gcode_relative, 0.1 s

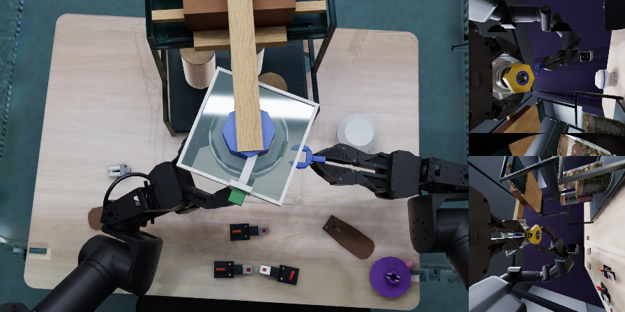R 360 -80 252, 6 95 31, -100 7 -1, 9. L 364 50 262, 36 -81 46, 92 39 -3, 84. Camera 167 53 1206, 20 1 -98, 6 -100 0

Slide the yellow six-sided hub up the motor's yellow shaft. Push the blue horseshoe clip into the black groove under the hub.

T1 G91 G1 X0.0 Y0.0 Z0.0 A0.0 B0.0 C0.0 S0.0
T2 G91 G1 X-0.4 Y0.1 Z-0.5 A-0.4 B-0.4 C-1.8 S69.2
